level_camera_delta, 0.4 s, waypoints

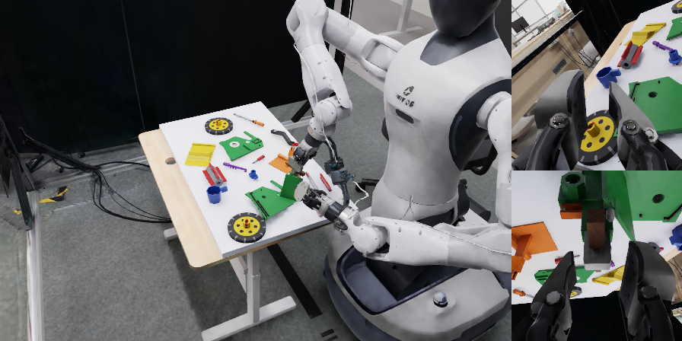R 141 836 1059, -34 93 10, -68 -17 -72, 37. L 132 792 897, -73 -16 66, 54 46 71, 16. Camera 971, 0 63 78, 100 0 0

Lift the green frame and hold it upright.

R495511502500501502499 L500500500500500500499
